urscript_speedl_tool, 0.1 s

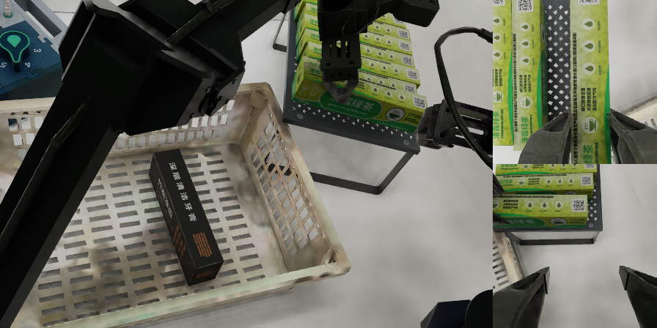R 375 447 416, 5 79 61, 100 0 -9, 69. L 265 498 526, 42 90 -6, -9 -3 -100, 26. Camera 713, 21 78 58, 97 -26 0

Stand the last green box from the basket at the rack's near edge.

speedl(in_tool([0.000, 0.000, 0.000, 0.00, 0.00, 0.00]), a=5) # right
rq_move(0) # right
speedl(in_tool([0.027, -0.023, 0.077, 0.00, 0.01, -0.07]), a=5) # left
rq_move(255) # left
